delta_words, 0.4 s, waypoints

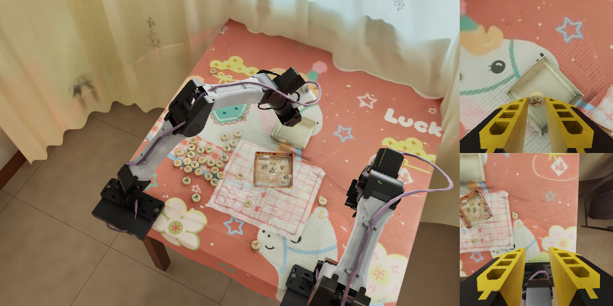R 339 997 453, 15 94 29, 89 0 -45, 34. L 209 1153 842, 46 87 19, 38 0 -92, 24. Camera 1223, 0 85 52, 100 0 0

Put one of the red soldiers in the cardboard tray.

R right 0 open 1 L right 34 down 35 away 2 tipaway 2 cw 5 tipright 4 close 7
